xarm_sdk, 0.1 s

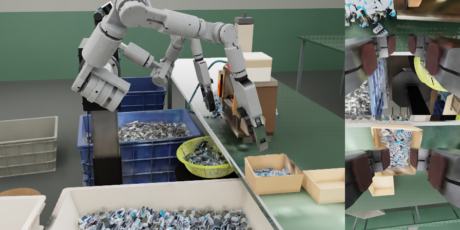R 594 -517 174, 34 8 -94, 0 100 8, 51. L 576 178 76, 25 -4 -97, 0 -100 5, 38. Camera 84 -1769 769, 13 93 -34, 99 -14 0
right.set_servo_cartesian([593.6, -516.9, 174.2, 175.0, 19.8, 178.6])
right.set_gripper_position(426)
left.set_servo_cartesian([576.0, 178.0, 75.7, 177.2, -14.4, 0.8])
left.set_gripper_position(318)

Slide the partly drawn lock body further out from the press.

right.set_servo_cartesian([593.7, -517.1, 174.1, 175.0, 19.8, 178.5])
right.set_gripper_position(447)
left.set_servo_cartesian([574.9, 185.7, 71.1, 177.5, -14.6, 1.5])
left.set_gripper_position(312)
